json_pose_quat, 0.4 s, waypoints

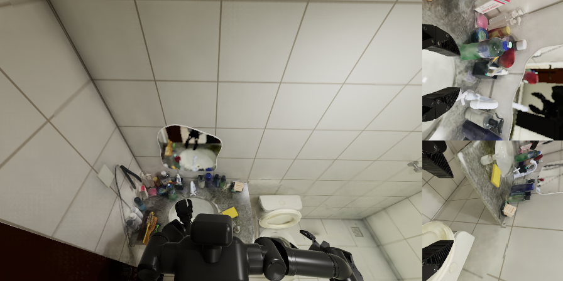R 173 -529 123, 70 56 -44, 62 -78 0, 105. L 363 197 170, 79 26 -55, 32 -95 1, 59. Camera -99 9 1309, 68 0 -73, 1 -100 1
{"right": {"position": [0.173, -0.529, 0.123], "rotation": [0.173, -0.801, -0.280, -0.500], "gripper": 0.105}, "left": {"position": [0.363, 0.197, 0.170], "rotation": [0.074, -0.870, -0.144, -0.467], "gripper": 0.059}}

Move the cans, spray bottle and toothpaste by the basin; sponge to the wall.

{"right": {"rotation": [0.174, -0.801, -0.279, -0.500]}, "left": {"position": [0.369, 0.254, 0.175], "rotation": [0.124, -0.843, -0.228, -0.471]}}
